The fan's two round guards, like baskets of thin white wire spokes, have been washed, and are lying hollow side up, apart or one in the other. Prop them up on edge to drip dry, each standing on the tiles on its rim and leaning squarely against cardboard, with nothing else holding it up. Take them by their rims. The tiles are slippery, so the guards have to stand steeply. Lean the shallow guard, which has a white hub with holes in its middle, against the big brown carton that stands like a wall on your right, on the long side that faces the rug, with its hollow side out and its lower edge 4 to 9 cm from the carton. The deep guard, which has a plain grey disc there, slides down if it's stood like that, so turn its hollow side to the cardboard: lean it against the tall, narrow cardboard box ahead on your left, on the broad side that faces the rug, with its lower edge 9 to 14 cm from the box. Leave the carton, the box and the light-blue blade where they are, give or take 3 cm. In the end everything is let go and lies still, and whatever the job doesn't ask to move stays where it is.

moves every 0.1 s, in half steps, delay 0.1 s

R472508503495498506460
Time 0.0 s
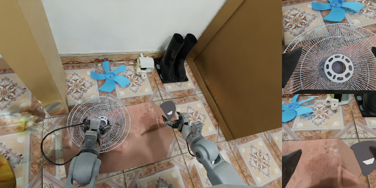C558 R589695330476558577596501530102e643639190 L488696317503559581600499498102e474640166

R443516505491496511460
R407530507486494517460
R391540509484494521460
R382550511484494523470e464536563
R384556511482494520482e471532570
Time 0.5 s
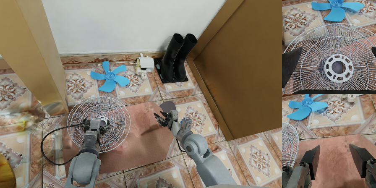C558 R570702332465562570593517532042e635646198 L488696317503559581600499498102e474640166

R393562510482494516494
R395560510482494516500
R411558507485496515500e478518564
R427552507487496513500e494512566
R449544505489496505500
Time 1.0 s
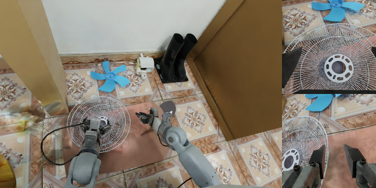C558 R544716334452565559588536531031e627652212 L488696317503559581600499498102e474640166

R459534504491498505500
R476516502e505500529
R494508499e518496520
hold
hold
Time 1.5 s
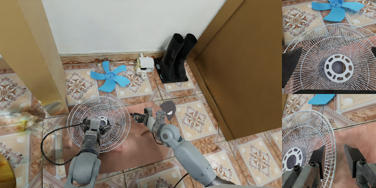C558 R538722334449566555586540531031e627653220 L488696317503559581600499498102e474640166

hold
hold
R493510505
R487520509
R479530512e502500538
R474538516e501500548
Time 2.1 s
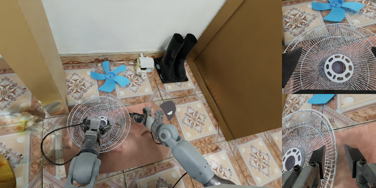C558 R536724336449566555586541530031e625654222 L488696317503559581600499498102e474640166

R478542518
R476544516
R477538514498498502490
R481532512498498502490e493498535
R487526511500500500484e499496534
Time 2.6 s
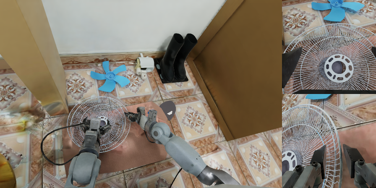C558 R529733340448566555585542531025e622654231 L488696317503559581600499498102e474640166

R489522507500500498489
R494514501500500498482
R496504502500500500487
R500500500500500500495e511496515
Re515494515
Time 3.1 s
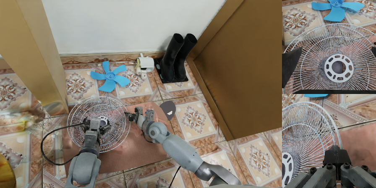C558 R527737341448566555586542531002e621654235 L488696317503559581600499498102e474640166

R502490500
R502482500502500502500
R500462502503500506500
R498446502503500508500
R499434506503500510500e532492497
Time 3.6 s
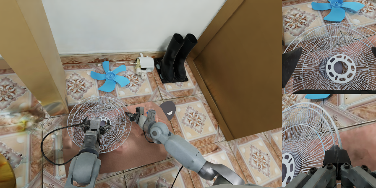C558 R529733340448565555585542531002e625653236 L488696317503559581600499498102e474640166

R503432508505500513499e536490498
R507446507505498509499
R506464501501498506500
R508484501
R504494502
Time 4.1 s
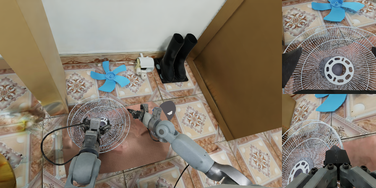C558 R530722341443560556582547532000e632651235 L488696317503559581600499498102e474640166

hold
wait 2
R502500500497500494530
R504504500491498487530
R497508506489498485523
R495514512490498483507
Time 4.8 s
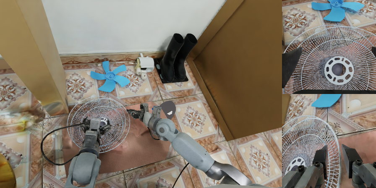C558 R531723341447567553585543531026e631651237 L488696317503559581600499498102e474640166

R491526507491498487500e490494545
R488532503493498491500e496492546
R490540499497498494500
R488540499
R486538495500498498493
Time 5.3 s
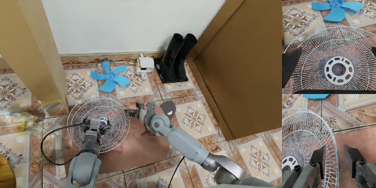C558 R529730342452574548588538529030e627651245 L488696317503559581600499498102e474640166

R490532495500498498493e496496520
R492524497500500500486e500494520
R496520498500500498490
R498514496500500498490
R498506498500500500494
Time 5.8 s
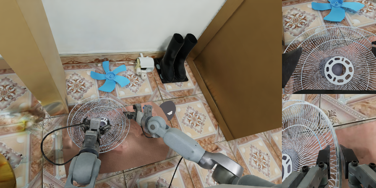C558 R527736341453574548588538529015e626650248 L488696317503559581600499498102e474640166

R498502500500500500486
R500502500500500500489e509494515
Re511492515
R504502500
hold
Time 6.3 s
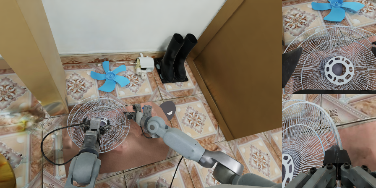C558 R526736341452574548588538529002e626650249 L488696317503559581600499498102e474640166

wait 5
R502496500
R502490500
R500482500
R498474500
R494466501
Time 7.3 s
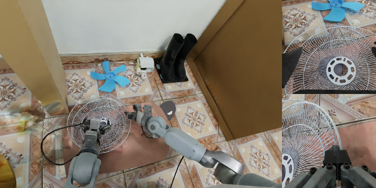C558 R528735340454575547588536529002e628649249 L488696317503559581600499498101e474640166

R489460505e513492509
R485456507e513492513
R485456507
R483462504
R486466503
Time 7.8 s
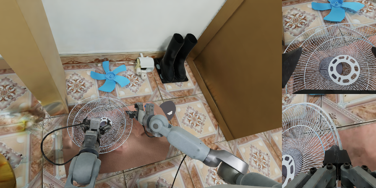C558 R528730340454575547589536529002e631648250 L488696317503559581600499498101e474640166

R487474505
R489482507
R489486505
R489486505
R489486505
R489486505
R489486505
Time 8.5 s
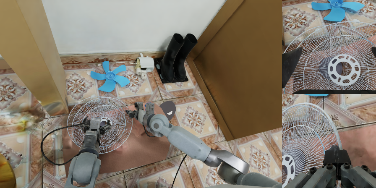C558 R528727340454575547589536529002e631648250 L488696317503559581600499498101e474640166

R492490503
R492494501
R496496502
R498498502
hold
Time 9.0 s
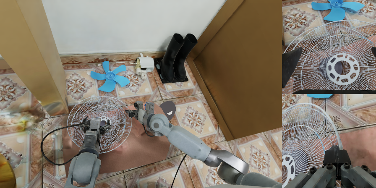C558 R527726340453574547588537529002e631648250 L488696317503559581600499498101e473639166

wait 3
R500492502 L492506495501508514460
R500484502 L483510490499516528460
R524468502502500496499 L476520482498524540460
R548458505507502495500 L474524479497530548460
R576450507509504493500 L470530477495532552469
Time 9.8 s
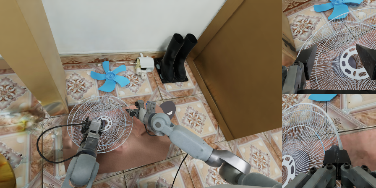C558 R529722341454574549589536529002e634646250 L483698315500558581596522485055e464636167

R588448505509504491499e575466493 L470530477495534554481
R604448506511504487499e583458492 L470532475495534556494
R614452507513504485500 L470532477493534554500
R616458503513506487499 L470534477493534554500
R620460504513506487499 L466532477493534554500
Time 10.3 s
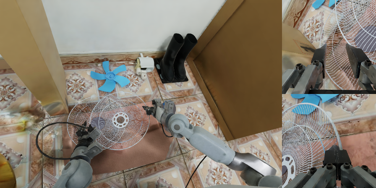C558 R555710343463573557593524528002e653637246 L475705310494560580564563457030e445626172

R622462504513506485499 L468536475491534553500
R622460504514506483499 L468536477491534553500
R620460502514506483499 L468538477489534553500
R620458502513506485499 L468538475489534553500
R624458502513506485499 L466538477489534553500e484488519
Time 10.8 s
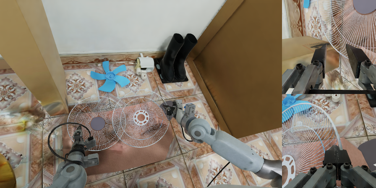C558 R586700345476570568596509525002e671622238 L466713304488561578510579440030e433618182

R622456502516506483499 L466540477487534553500e491496513
R623458500516506481499 L464542476487534553500
R623460498514508481499 L464540476487534553500
R625460498514508481499e537416475 L464540476485532549500e497500512
R623458498516506481499e532414481 L466540479485532547500e504508498
